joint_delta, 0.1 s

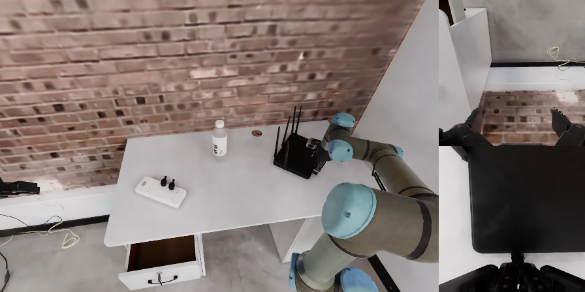R joints 60 -92 110 -109 -88 105, 473 -577 15, 3 3 -100, 72 -70 0, 1. L joints 71 -126 111 -103 -82 -15, 376 529 241, 48 -2 -88, 2 100 -1, 88. Camera -117 -16 817, 72 -12 -69, -16 -99 0

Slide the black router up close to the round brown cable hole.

R507504496502504519499
